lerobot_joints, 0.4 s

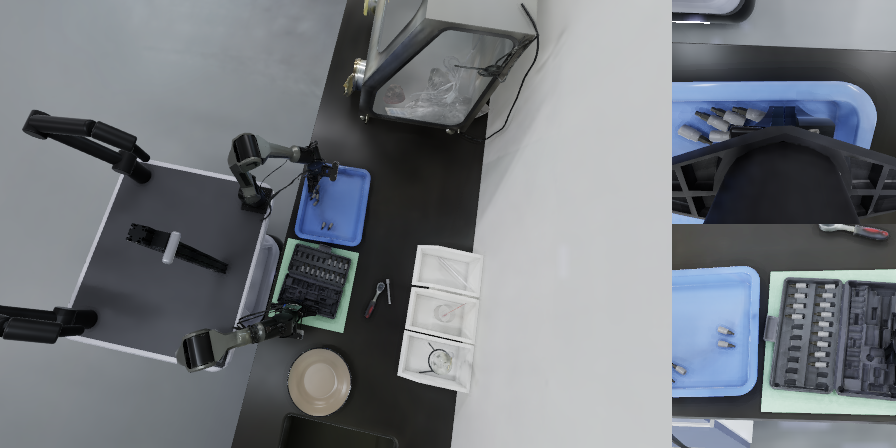R joints 29 103 -55 29 40 94, 267 -75 30, 3 35 -94, 100 5 5, 0. L joints 29 96 -45 0 46 27, 221 422 19, -1 0 -100, -3 100 0, 0. Camera 400 -88 1337, -4 25 -97, 98 20 1
{"right_j1.pos": 28.6, "right_j2.pos": 102.6, "right_j3.pos": -55.0, "right_j4.pos": 29.0, "right_j5.pos": 39.6, "right_j6.pos": 94.5, "right_grip.pos": 0, "left_j1.pos": 29.3, "left_j2.pos": 95.6, "left_j3.pos": -45.3, "left_j4.pos": -0.1, "left_j5.pos": 46.4, "left_j6.pos": 27.4, "left_grip.pos": 0}

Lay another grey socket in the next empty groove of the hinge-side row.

{"right_j1.pos": 28.8, "right_j2.pos": 104.2, "right_j3.pos": -54.7, "right_j4.pos": 28.9, "right_j5.pos": 39.0, "right_j6.pos": 94.8, "right_grip.pos": 0, "left_j1.pos": 26.7, "left_j2.pos": 94.3, "left_j3.pos": -43.7, "left_j4.pos": -0.2, "left_j5.pos": 46.2, "left_j6.pos": 20.9, "left_grip.pos": 0}
